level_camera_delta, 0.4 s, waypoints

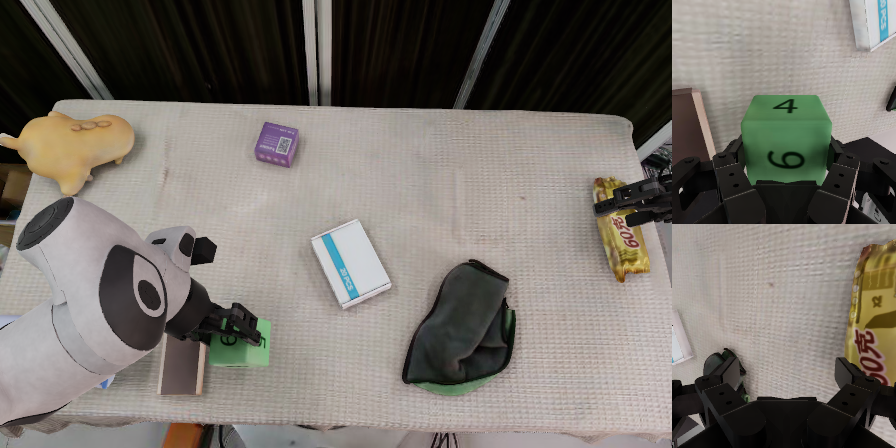R 456 733 302, -52 85 1, 85 52 1, 85. L -143 747 109, 41 89 -21, 90 -43 -1, 64. Camera 843, 1 93 36, 100 -1 0

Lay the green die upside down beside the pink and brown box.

R536517495499500478499 L497516486500499526460
